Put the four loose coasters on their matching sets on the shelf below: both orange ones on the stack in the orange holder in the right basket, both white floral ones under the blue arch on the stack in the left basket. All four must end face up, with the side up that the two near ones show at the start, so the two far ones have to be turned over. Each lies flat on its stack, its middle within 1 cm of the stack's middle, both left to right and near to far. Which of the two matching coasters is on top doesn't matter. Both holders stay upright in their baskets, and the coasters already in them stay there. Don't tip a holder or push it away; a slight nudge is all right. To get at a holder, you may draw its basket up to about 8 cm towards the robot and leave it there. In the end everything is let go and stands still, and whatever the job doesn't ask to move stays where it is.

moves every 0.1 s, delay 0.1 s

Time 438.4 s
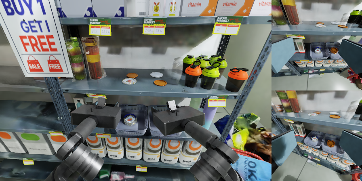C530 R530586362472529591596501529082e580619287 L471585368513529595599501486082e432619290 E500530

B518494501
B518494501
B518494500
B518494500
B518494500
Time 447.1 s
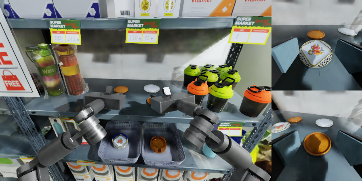C530 R529585383469536588595501533058e592605304 L475587390515534593599501483058e421605304 E500530

R498506510500500500493 L501506512500499500484
R498505510 L501506512500500500493
R498505510 L501506512
R498504508 L501506510
R498506507500500500489 L500509506
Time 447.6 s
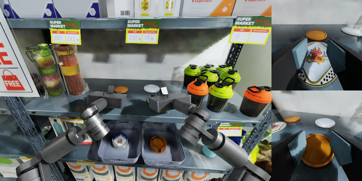C530 R528588388469535588594500533044e592605304 L475590397515533593599501484034e421605304 E500530

R498508507500500500489 L500512504e494501500
R499506505500500500495 L500509503e494500501
R500507502 L499505502
R500509501 L500505501
R500507501 L497503499
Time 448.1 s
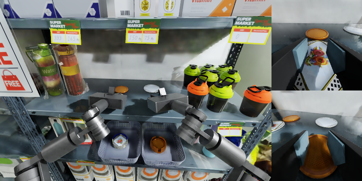C530 R526591391469535588594500533034e592606303 L475593399515532593599501484034e419605304 E500530

R500505501 L494502498500499500500
R500502499 L491502498500497500500
R502501497 L489501497500497500500
R503501494500502500500 L487501496499497500500
R504501490 L487502496499497500500
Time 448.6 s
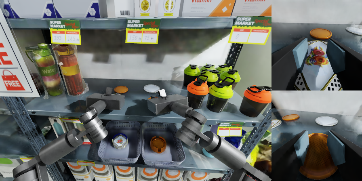C530 R527592390469534589595500533034e592608302 L471593398512532594599500487034e418606304 E500530

R504501489 L487502496500497500500
R505501490499501500500 L486502496500497501500
R505500490499502500500 L487501496500497501500
R504500489500502500500 L486502495500496500500
R504501489e505501499 L487502495500497500500
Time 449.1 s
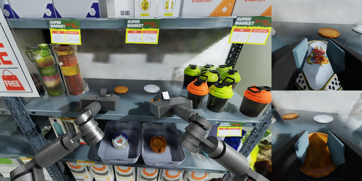C530 R530592385472535590596500530034e593610301 L464593395506532595600500493034e416608303 E500530

R504501489500501500500e506501500 L487502496499497500500
R503500494 L491502498
R503501494500501501500 L493502495500498500500
R505501491500502500500 L490501492500497500500
R504501490 L490502491499497500500
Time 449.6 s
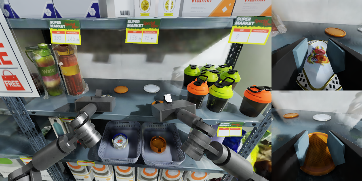C530 R532592380474534590596500528034e594611300 L458593393501532595600500499034e415610301 E500530

R503500490499501500500 L493502490499497501500e505507494
R504501489500502500500 L495502488e507509492
R505501489 L497502487500498500500
R503501494e505498501 L498502492
R503501494499501500500e505497502 L500502491
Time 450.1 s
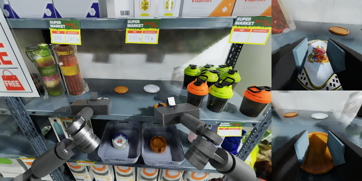C530 R534592375476534591597500525034e594613298 L455593387496532595600500504034e417613298 E500530

R505500491 L499502487499499500500
R504501490500502500500 L499502487500498500500
R504501489 L500501487
R504501489500501500500 L500502486499498500500
R504501490500501501500 L499502486
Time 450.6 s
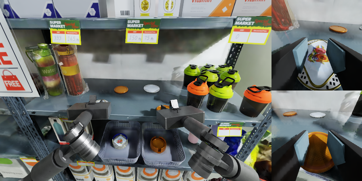C530 R537592370479534592598500522034e595613298 L454593381494532595600500507034e418615296 E500530

R504501489500502500500 L499502486500498500500
R504501489 L499502486e511508490
R502501493 L500502491e510506491
R503501495499501500500 L500503492499499500500
R503501494 L500502490
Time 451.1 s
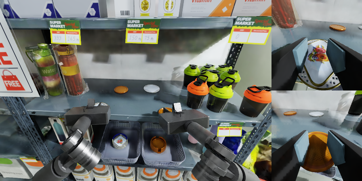C530 R539592365481534592598500520034e594615296 L454593374491531595600500509034e422618293 E500530

R502500495 L500502492499499500500
R501501498 L500502494
L500501493500499500500
L499502494
R500498500 L500502497e506504494
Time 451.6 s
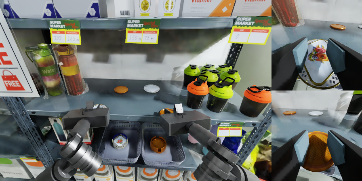C530 R540592364482534592598500519034e594615296 L454593370490532594599500511034e424619292 E500530

R500496500 L500502499e506503495
R500494500500500500504 L500498499
R499492500 L500493500
R499493500500500501515 L500493500500499500511
R499495500500500501514 L500493500500499500511
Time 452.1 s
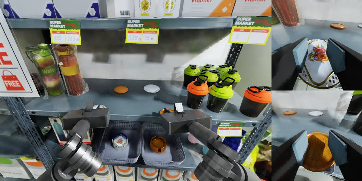C530 R539591363482536592598500519042e593614297 L454592369489533594599500511037e426619291 E500530

R499495500501500500519 L500494500500500500520
R499495500501500500514 L500494500500501500516
R499495500500500500518e500493506 L500494499500500500522
R499495500500500500514e500493506 L500494499500500500517
R500496500500500500508 L500497500500500500510
